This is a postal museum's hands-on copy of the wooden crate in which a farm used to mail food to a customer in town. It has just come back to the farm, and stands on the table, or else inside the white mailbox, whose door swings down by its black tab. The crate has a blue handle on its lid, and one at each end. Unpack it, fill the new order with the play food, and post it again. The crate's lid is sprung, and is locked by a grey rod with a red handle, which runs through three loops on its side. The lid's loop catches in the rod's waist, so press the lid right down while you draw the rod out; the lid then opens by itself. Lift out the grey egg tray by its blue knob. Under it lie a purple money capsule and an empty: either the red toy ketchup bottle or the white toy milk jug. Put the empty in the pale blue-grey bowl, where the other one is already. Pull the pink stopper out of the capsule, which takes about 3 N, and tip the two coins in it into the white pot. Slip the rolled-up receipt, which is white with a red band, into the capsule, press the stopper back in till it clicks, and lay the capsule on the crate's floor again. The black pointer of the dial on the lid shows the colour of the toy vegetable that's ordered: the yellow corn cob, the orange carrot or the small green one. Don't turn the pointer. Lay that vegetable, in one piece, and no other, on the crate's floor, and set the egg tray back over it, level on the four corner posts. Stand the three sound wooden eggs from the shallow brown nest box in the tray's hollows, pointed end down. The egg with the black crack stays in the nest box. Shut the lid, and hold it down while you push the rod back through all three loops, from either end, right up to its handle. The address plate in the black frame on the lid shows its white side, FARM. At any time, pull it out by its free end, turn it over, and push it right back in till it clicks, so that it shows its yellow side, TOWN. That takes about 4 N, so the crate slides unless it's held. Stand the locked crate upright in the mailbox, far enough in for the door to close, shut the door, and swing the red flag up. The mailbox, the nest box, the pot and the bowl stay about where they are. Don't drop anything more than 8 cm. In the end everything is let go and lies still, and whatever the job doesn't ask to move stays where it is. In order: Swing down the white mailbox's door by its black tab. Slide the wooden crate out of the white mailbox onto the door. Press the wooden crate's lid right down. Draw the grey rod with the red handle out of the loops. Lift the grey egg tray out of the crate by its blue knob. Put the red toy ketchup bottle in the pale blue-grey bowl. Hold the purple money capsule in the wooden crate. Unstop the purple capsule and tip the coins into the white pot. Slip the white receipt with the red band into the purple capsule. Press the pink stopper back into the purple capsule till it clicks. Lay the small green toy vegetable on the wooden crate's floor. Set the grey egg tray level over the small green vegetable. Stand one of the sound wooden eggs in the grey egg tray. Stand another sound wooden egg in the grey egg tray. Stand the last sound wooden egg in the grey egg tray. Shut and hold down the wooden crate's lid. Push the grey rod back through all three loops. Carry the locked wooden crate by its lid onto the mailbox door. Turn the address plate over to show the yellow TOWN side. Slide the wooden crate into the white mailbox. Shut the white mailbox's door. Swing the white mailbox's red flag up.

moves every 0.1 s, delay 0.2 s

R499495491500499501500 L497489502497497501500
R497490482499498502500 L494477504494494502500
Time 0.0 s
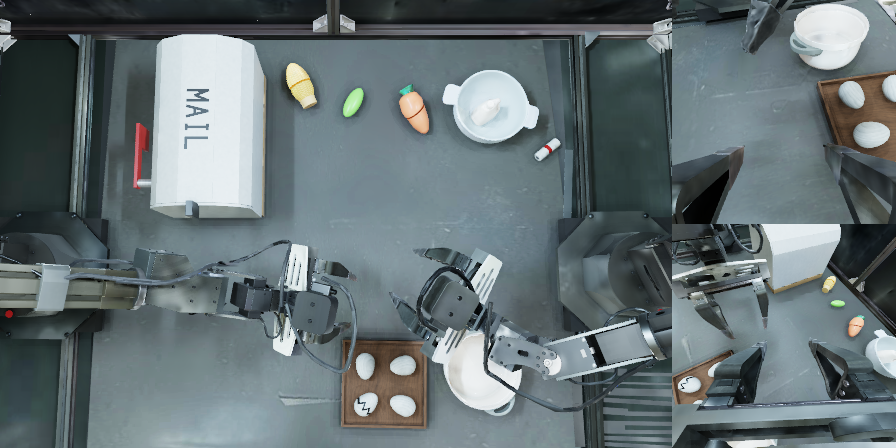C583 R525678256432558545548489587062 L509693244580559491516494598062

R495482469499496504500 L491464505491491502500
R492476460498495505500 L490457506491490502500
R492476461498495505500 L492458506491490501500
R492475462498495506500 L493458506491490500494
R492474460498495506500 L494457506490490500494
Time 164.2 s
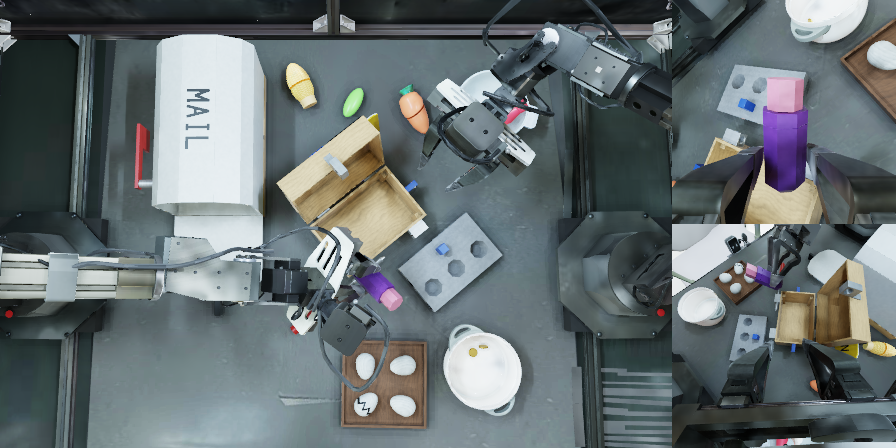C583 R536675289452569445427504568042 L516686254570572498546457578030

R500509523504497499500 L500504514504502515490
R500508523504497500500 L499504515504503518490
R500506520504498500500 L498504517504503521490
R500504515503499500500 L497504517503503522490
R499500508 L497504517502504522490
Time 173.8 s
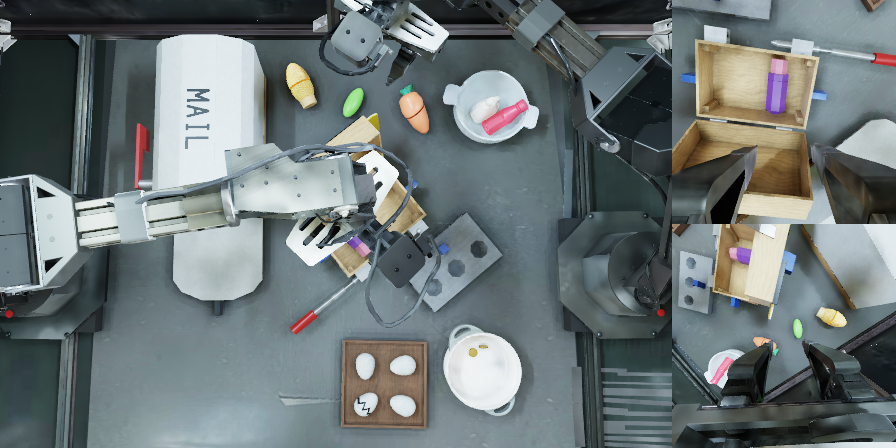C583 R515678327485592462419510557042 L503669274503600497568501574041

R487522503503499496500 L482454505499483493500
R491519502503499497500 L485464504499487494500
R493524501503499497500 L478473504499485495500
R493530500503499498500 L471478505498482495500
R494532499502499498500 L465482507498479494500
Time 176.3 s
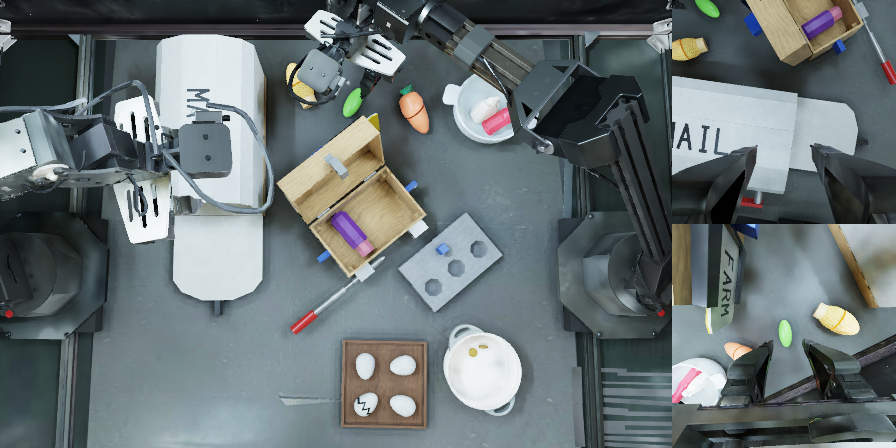C583 R508700330495595469418514556042 L458655282530595504485500599041

L500506502
L501504501
L501504501
L501504501
L501504501
L501504501
L501504501
L502504500
L501503500
hold
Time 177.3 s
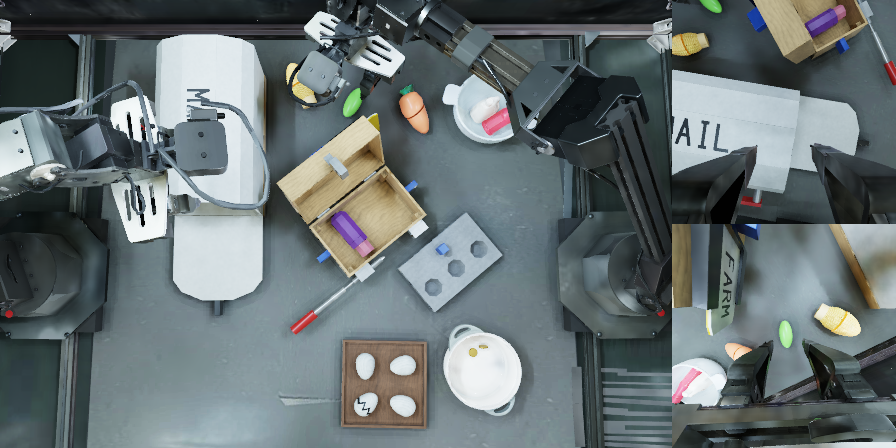C583 R508700329495595469418514555042 L457656283530595505483501599041

hold
hold
R501507500
R502514499
R503518498
R503518498
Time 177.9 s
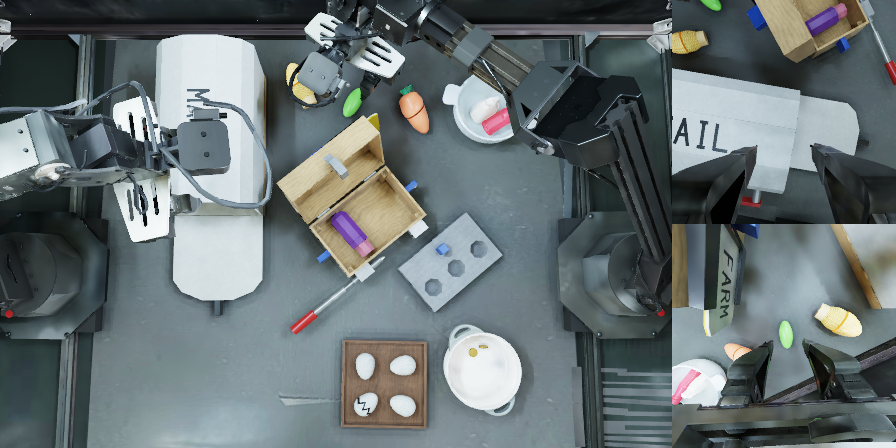C583 R508701329495595469418514556042 L457656283530595504483501598041

R502513499
R501511499
R502510499
R501511499
R501511499
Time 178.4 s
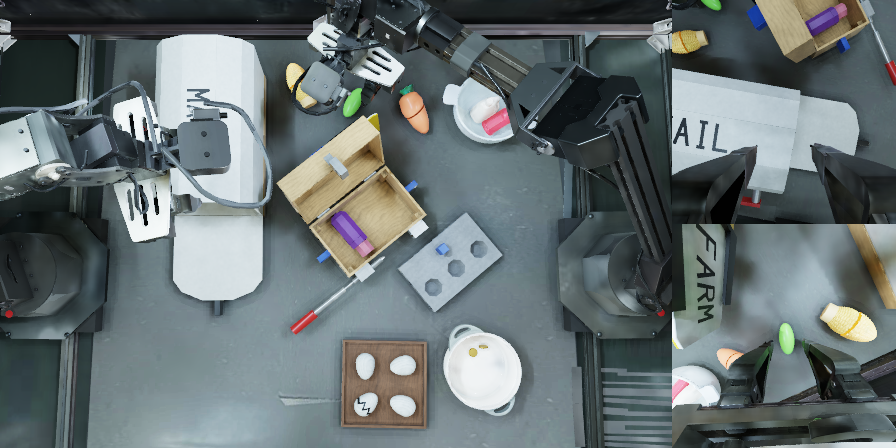C583 R509707329495595469418514556042 L457656283530595504482501598041

R502510498
R502510498499500500500
R502511498
R502509499
R502507499
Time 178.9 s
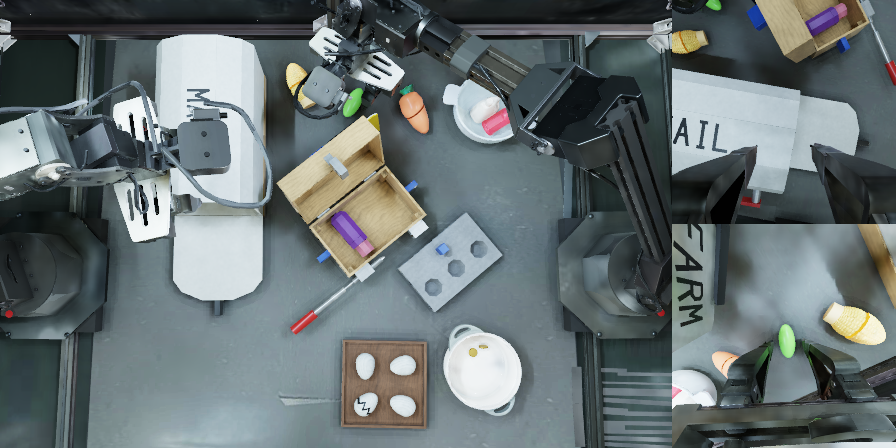C583 R509710328494595469418513556042 L457656283530595504482501598041

R501505499
R501505499
R501505499
R501505500
R501504500
R501504500
R501504500
R501504500
R501504499
R501503500
hold
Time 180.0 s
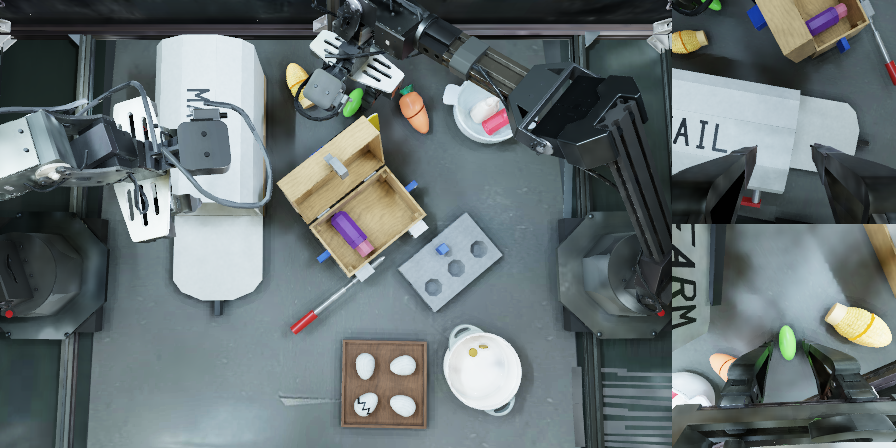C583 R509711328495595469418514556042 L457656283530595504482501598041

R501502500
R501502500
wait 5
R500501500500501500492
R500502500500501500492
R500502500500501500475
R501501500500500499479
